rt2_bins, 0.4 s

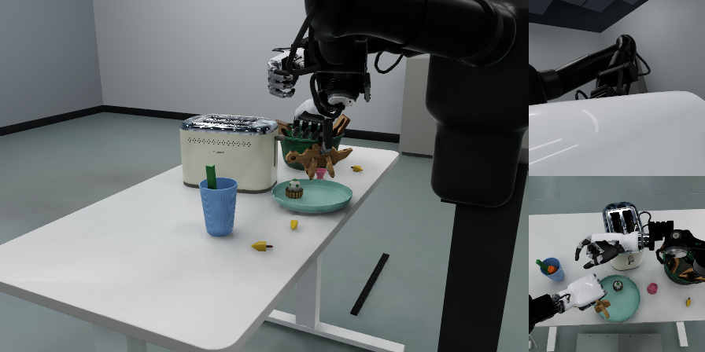R 364 105 286, -61 74 27, 70 67 -26, 33, tips -45 121 184, -47 174 203, -49 123 148, -68 130 137, -88 137 128. L 310 78 107, -11 -28 -95, 58 -80 17, 10, tips 37 118 189, 39 166 199, 43 125 148, 65 130 141, 85 134 133. Camera -102 1095 403, 46 -83 -31, -88 -48 0

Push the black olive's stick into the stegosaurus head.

0 129 128 128 128 129 128 150 128 128 128 128 128 128 128 128 128 128 128 128 128 128 128 146 105 95 161 135 125 255 128 128 128 128 128 128 128 128 128 128 128 128 128 128 128
